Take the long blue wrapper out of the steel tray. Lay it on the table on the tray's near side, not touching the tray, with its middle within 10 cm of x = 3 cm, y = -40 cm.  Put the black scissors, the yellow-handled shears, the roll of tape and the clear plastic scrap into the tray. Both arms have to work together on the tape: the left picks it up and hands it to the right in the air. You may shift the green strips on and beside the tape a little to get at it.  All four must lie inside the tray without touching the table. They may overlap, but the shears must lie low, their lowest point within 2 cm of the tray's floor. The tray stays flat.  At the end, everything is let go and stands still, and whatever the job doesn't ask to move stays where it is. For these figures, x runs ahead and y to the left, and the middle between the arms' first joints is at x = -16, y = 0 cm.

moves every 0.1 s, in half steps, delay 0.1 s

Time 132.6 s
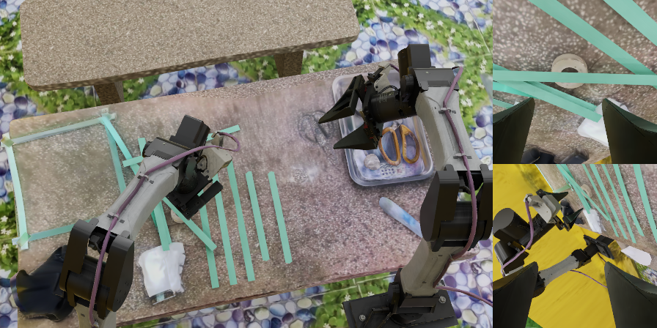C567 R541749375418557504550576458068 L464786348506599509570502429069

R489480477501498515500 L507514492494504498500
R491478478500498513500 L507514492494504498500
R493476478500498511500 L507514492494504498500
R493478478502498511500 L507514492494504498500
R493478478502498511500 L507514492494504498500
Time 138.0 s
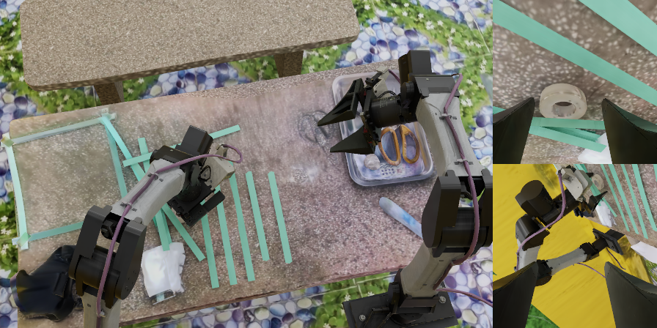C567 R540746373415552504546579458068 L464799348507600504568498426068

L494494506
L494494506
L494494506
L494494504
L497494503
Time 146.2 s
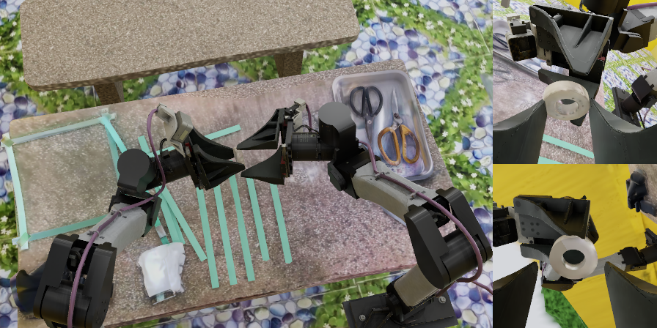C567 R498744359402517506514590459068 L497746358595490531524455414041

R496512511
R496512511
R496512511
R497510509
R497504508
R498498506
R499498504
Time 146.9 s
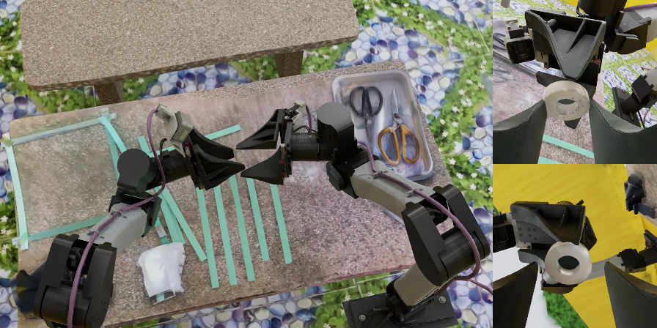C567 R498746360402519507514590458068 L497746358595490531524455414041

R499496504
R497496503
R497496503
R499498504
R497496503
R497496503
R497496503
R497496501
R497496501502498501460
R499496502500498500460
R497496501502498501460
R499498502500500500460
R499498502500500500460
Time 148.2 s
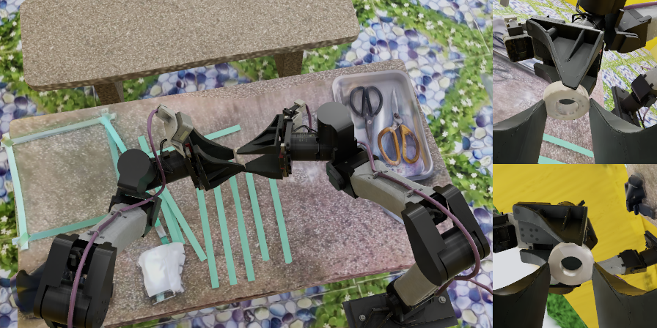C567 R498746360402518507514590458041 L497747358595491531523455414041

R499498502500500500460
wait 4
L500498500500500500522
L498498499500500500522
L482498496500500500520
L467498492
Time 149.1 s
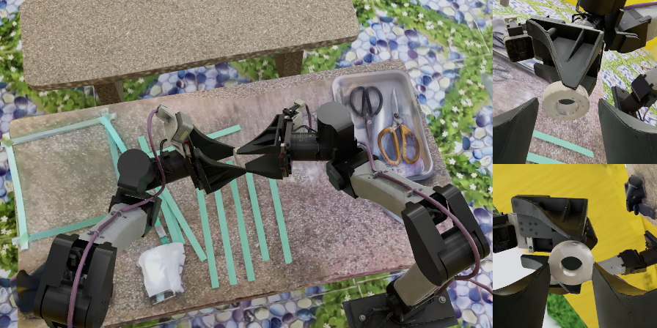C567 R498746360402518507514590458041 L496747358595491531524455414062

R511498506 L434498483
R524498511 L413492471
R543506541509506493490 L421486465
R561512573517514487490 L441480464502508501500
R563526620537524473490 L473484469500510500500
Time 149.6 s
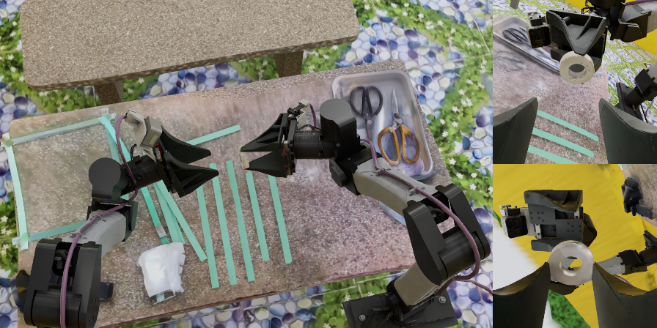C567 R502748365403523511516588454041 L481748356593490534526455415062

R556542650549530458490 L490486475500508500500
R565560668557530442490 L500486481
R580572673561530431490 L498486487
R604578665561524420490 L500484489
R622584652557518412490 L500484489
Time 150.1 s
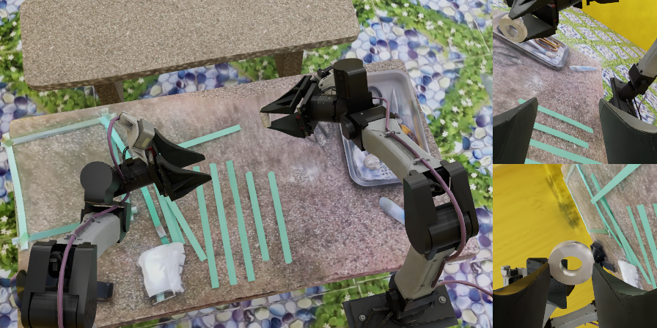C567 R514759395421551534540585467041 L480748355594491532524453415062

R642582632548508407490 L499484491
R656582616540500402490 L499484491
R676576595528490398490 L500484489
R690570579521482395490 L499484491
R702560558510472395490 L499484491
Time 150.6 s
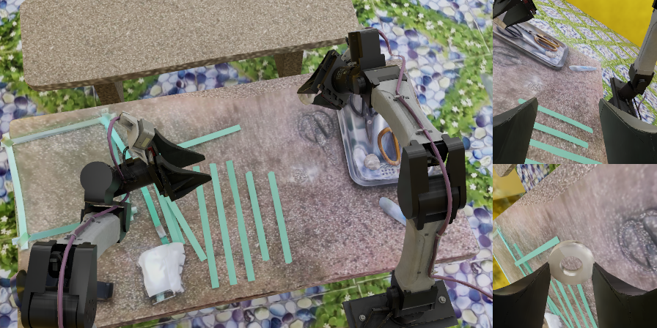C567 R541775414460581543582552478041 L480748355594491532524453415062

R708554541499466396490 L499484491
R682562532496466411490 L499484491
R653576530493468425490 L499484491
R599586521493476449490 L499486491
R558586517494484468490 L498492493
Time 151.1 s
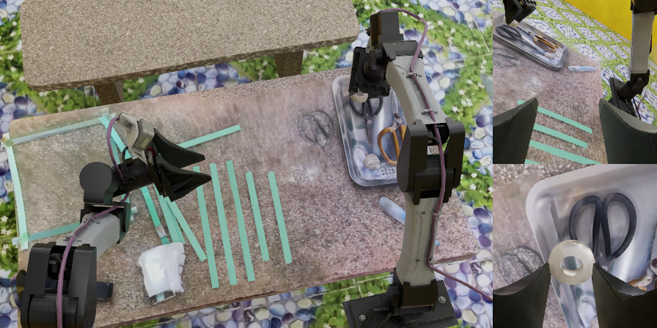C567 R570789420498594535600505493041 L480747354595490531523455414062

R531558513498492482490
R520538503497496490490
R515522499498498493490
R513514498
R512514496
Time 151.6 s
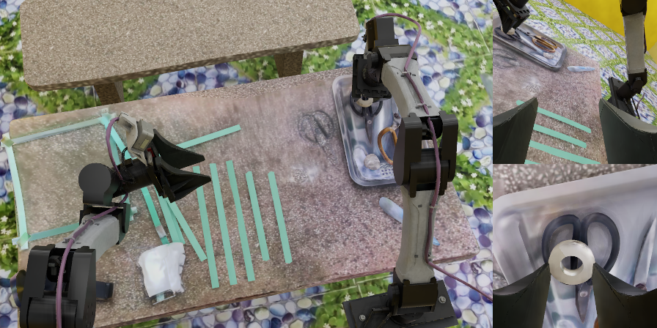C567 R573795422502593536600499496041 L480746353595490531523455414062

R510514495
R511514493
R511514493
R511514493
R511514493
R511514493
R510516491
R509514493
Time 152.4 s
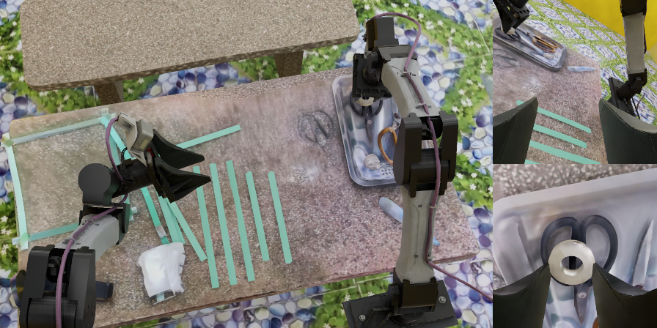C567 R573795423503593536600499496041 L480746353595490531523455414062

R510516491
R510516491
R510514491496498499519
R510512491496498499519
R508510490496500499517
R508510490
R509492486
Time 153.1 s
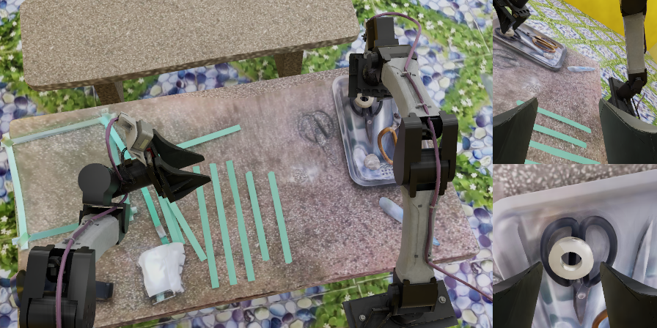C567 R573795423503593536600498497059 L480746353595490531523455414062

R509474482
R510432459496500499506
R512390449503500499506
R513356428509500499518
R514346409513500500515
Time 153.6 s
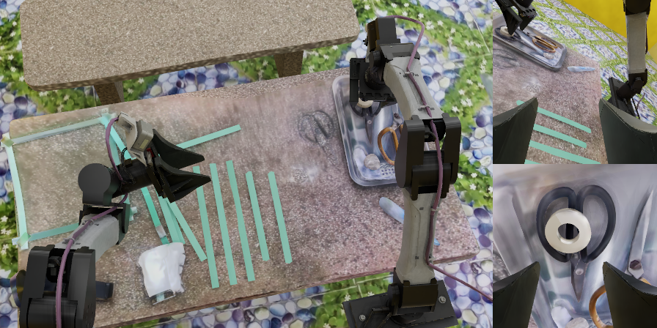C567 R574786414503595531600498497071 L480746353595490531523455414062

R513390411509500499516
R512436426504500499508
R509488450498500499505
R510514467
R507510481
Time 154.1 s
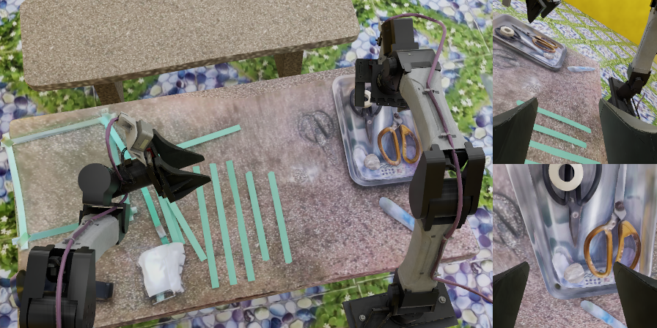C567 R575774402503594534600498497087 L480746353595490531523455414062

R506496489
R507490492
R507488492
R507488492
R507488492
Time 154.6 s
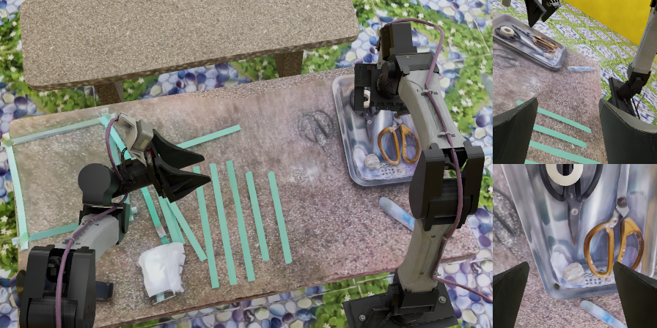C567 R575775402503594533600498497087 L480746353595490531523455414062

R507488492
R507488492
R507488492
R507488492
R506486494
R506486496
R506486496
R506486496
R506486496
R506486496
R505488498
